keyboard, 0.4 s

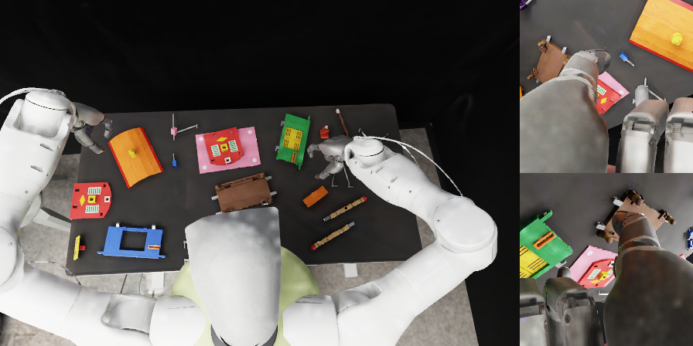R 199 1070 404, -27 95 -18, 18 -13 -97, 66, tips -49 -54 204, -46 -130 202, -20 -74 103, 1 -77 96, 20 -84 87. L -423 897 405, -3 96 -28, -4 28 96, 41, tips -47 69 201, -46 120 202, -20 74 102, 0 76 96, 18 82 86. Camera 1217, 1 94 33, 100 -1 0

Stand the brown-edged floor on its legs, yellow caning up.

R> a15 f15 s2 q1 j2 z7 thumb -1 1 0 index -1 -2 0 L> x1
